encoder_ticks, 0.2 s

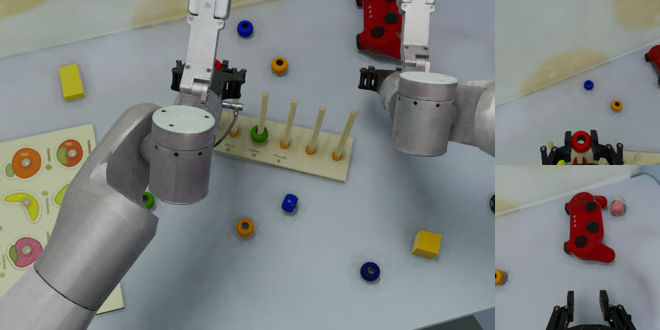R joints 85 46 -115 -97 128 -8 -58, 542 -287 75, 63 -24 -74, -36 -93 0, 33. L joints -47 15 54 -87 -71 47 45, 579 -39 143, 74 -29 -61, -40 -92 -5, 25. Camera 131 44 842, 39 -12 -91, -28 -96 0
3016,2573,743,945,3508,1962,1391,33,1511,2215,2665,1056,1245,2581,2560,25

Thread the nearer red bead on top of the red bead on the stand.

3016,2573,743,945,3508,1962,1391,32,1514,2217,2668,1060,1250,2575,2555,19
